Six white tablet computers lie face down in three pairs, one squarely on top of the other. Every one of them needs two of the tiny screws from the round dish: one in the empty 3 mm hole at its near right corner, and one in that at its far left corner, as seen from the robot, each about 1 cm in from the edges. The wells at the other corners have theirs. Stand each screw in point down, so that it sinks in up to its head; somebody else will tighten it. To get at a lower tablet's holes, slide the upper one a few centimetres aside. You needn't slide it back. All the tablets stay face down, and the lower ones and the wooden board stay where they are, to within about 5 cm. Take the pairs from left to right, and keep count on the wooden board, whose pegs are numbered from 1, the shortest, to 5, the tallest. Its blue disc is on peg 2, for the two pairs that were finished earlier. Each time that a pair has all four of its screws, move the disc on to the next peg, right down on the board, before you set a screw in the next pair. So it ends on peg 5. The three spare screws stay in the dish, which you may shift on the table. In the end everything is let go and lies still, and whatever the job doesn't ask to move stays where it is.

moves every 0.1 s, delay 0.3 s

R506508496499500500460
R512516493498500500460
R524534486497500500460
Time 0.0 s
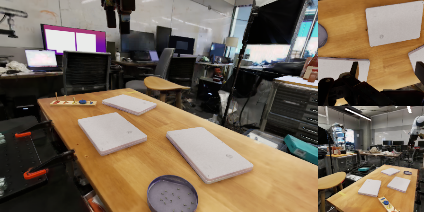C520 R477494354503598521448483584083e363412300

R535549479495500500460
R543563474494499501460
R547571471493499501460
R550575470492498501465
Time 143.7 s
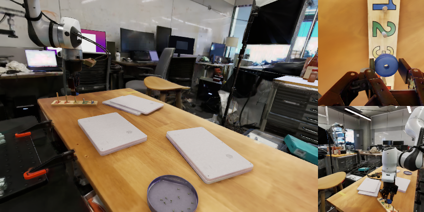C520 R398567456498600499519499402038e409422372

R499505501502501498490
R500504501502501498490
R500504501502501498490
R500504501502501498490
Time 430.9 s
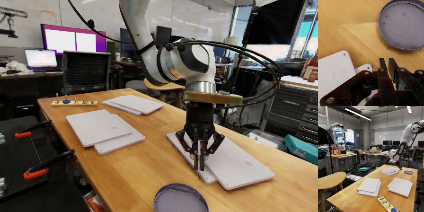C520 R534570332495585447401502514007e448436351

R494497507515538495500
R494497508514539493500
R494496508513539492500
R495495508512540490500
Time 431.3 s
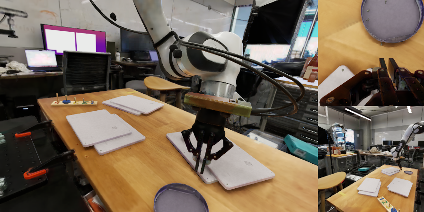C520 R534571331483593467413502549007e451436344

R494496507511540489500
R492496506509540489500
R490496506508540489500
R489495505506541489500
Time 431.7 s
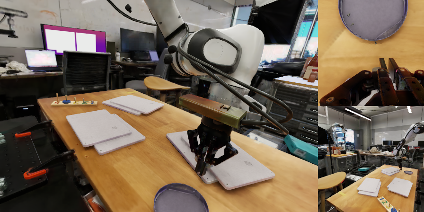C520 R535572331482597485440502580007e451435340

R488495504505541490500
R488494503503542491500
R488494502502542492500
R489494501500542493500
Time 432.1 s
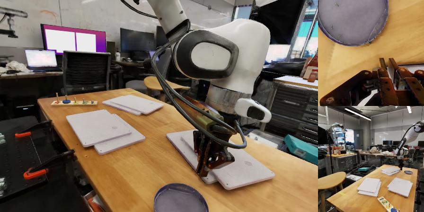C520 R535573331490599496477501597007e450433338

R489495502500542494500
R489495502499542495500
R489495502500542497500
R489495502500542498500
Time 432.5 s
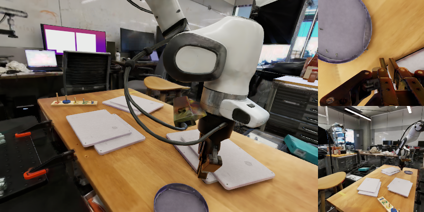C520 R535573330497600500520501598007e448431339

R490495501500542499500
R491496500500543499500
R491498500500543499500
R491499500500543499500
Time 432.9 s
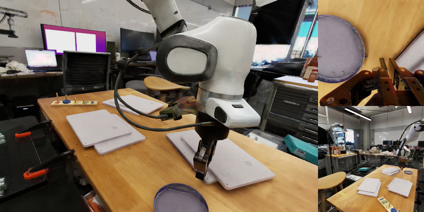C520 R534573329499600500559501581007e447431342

R492501500500543500500
R493502500500542500500
R493503500500542500500
R493503500500542501500
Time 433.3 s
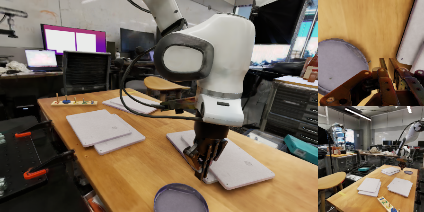C520 R534572328500600500588500548007e446431344

R492503500500543501500
R492503500501541501500
R492503501501540501500
R492502502501534501500
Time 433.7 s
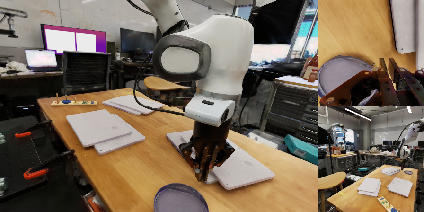C520 R534573327501600499600499507007e446432348

R493502502501529501500
R493504503501519502500
R493506504501511502500
R494508504501505502500
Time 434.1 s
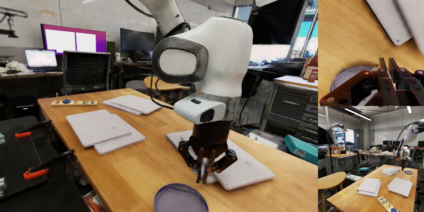C520 R534574326501600499596498471007e446433350

R495509505501503501500
R496509505
R497508505
R498507504
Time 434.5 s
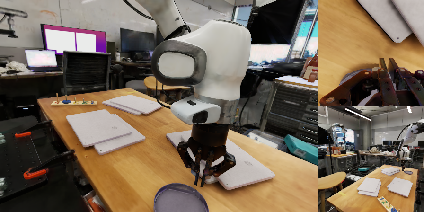C520 R533576326500600499593499464007e446434351

R499506503
R499504501
R499503499
R498502498
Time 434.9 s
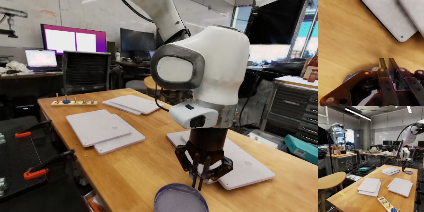C520 R532577325499600499593500463007e447435352

R497501496
R496501494
R495501493
R494501492
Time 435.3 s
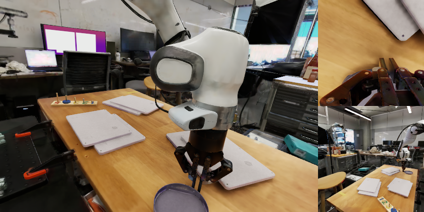C520 R532578325499600499592500462007e447436352

R493501492
R492501493
R491501493
R491500494
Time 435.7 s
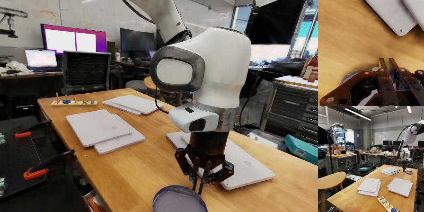C520 R532578322500600498592500461007e448436351

R491500494
R492499495
R492499496
R493497500
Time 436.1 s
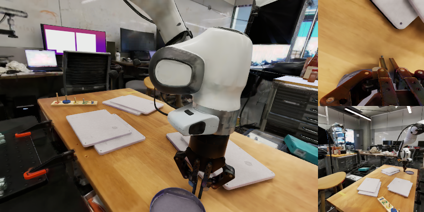C520 R531578320499600498592500461007e448436350

R494495502
R496492504
R498489505
R498487505
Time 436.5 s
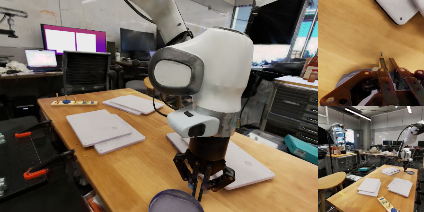C520 R531578319499600498592500461007e448436350

R498485505
R497487505
R495489505
R493492505
R493493505
R492493505
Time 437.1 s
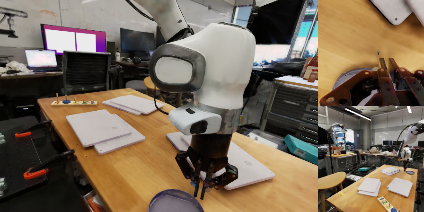C520 R532576319501600499592499461007e448435350

R492493505
R492494505
R492495504
R494497502
R496498500
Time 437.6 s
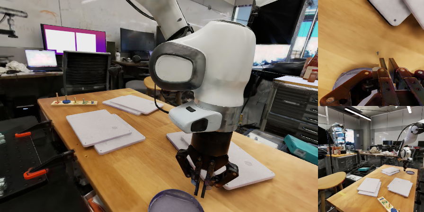C520 R532575320501600499592499462007e447434350

hold
hold
hold
R502501500
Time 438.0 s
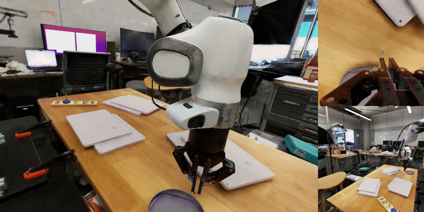C520 R530574320500600500593500462007e446433349

R502501500
R502501500
R502501500
R502501500
R502501500
R502501500
R502501500
R502501500
R502501500
R502501500
R502501500
R503502505500501500500
R504502510500503500500
R504503514
R504505516
R503507512
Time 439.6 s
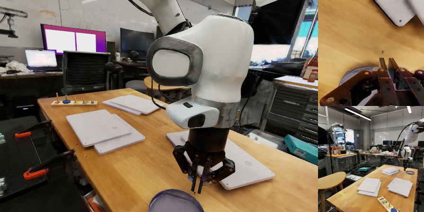C520 R530574321500600500593500463007e446433350

R502508507
R502508502
R502508500
R503508500
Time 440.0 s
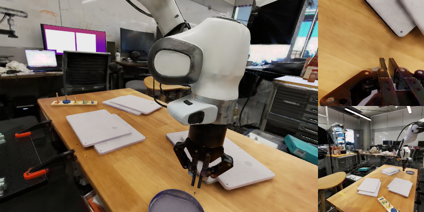C520 R531575325500600500593500463007e445433351

R503509501
R503509501
R503508501501503500500
R504508501501503499500
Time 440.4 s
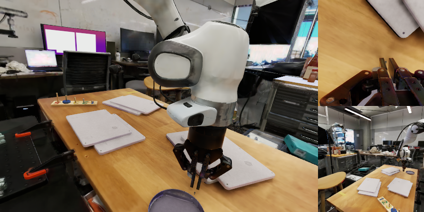C520 R531576325499600499593500463007e446434352

R504507501501503499500
R504507501501503499500
R504506500501503499500
R504506500501504499500
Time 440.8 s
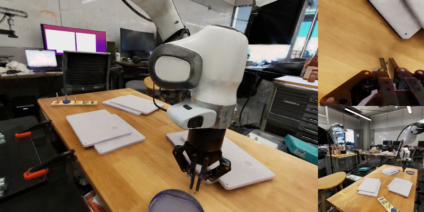C520 R530577325499600499593501463007e447435352

R504506500502504499500
R504506500502504499500
R504506500502503498500
R504505500501503498500
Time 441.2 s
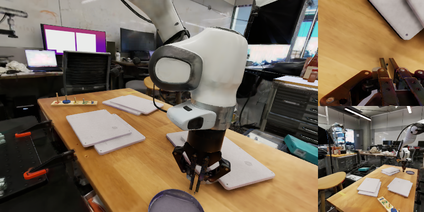C520 R530578325499600499593501463007e447435352

R504505500501503498500
R504505500501503498500
R504506500501503498500
R504506499
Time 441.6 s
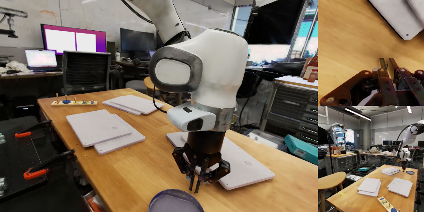C520 R530579325498600499593501463007e447436352

R503505498
R503505499
R502507499
R502506499
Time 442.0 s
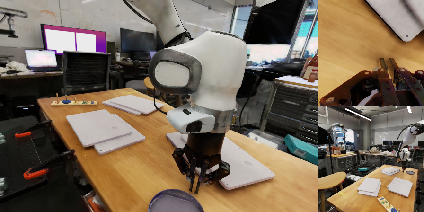C520 R531579325499600500592501461007e448436352

R502505499
R502503499
R502503499
R501503499
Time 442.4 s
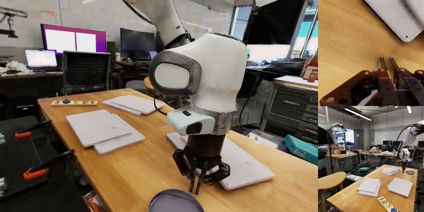C520 R531580325499600500592501461007e448437352

R501503499
R500503499
R499503499
R499503499
R499503499
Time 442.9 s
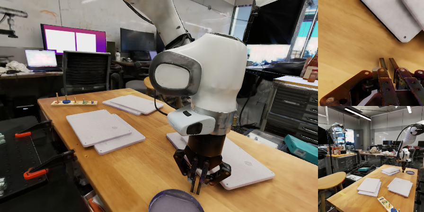C520 R532580325500600500592500460007e448437352

R499503499500500501492
R499503499500500501492
R498503499500500501494
R498500500
R498500500
R497500500
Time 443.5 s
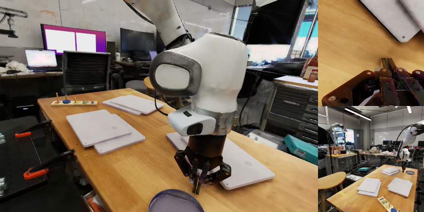C520 R532580325500600500592500460002e448437351

R497500500
R497500500
R497500500
R497500500
R497498500
R497496500
R497494500
R497491500
R497488500
R497484500
R497481500
R497479500
R497479501
R495481502
R494483503
R493484503
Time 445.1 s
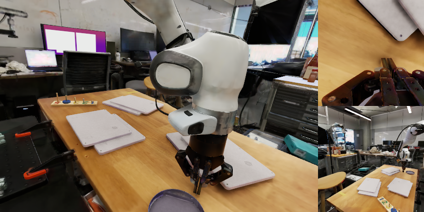C520 R533579324501600500591499460002e448437351

R493485503
R493485503
R493486503
R494490502
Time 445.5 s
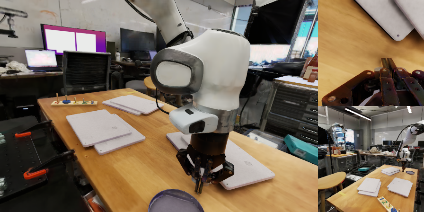C520 R533578324501600500592499460002e448436351

R494495501
R495499499
R496502499
R499502499
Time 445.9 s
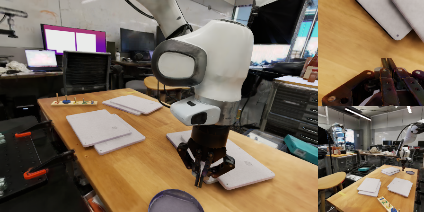C520 R532574325500600501592500460002e446434351

hold
R502501500
R503501500
R503501499
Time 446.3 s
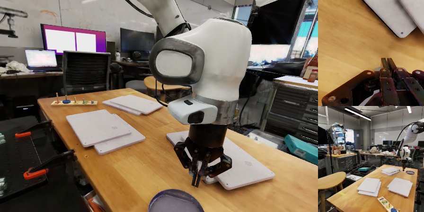C520 R531575325499600501592501460002e446433351

R503501499
R503501499
R503501499
R503501499
R503501499
R502501499
R502501500
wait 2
R501499501500493500498
R501496501500487500498
R501495503500476500498
R501494504501468500498
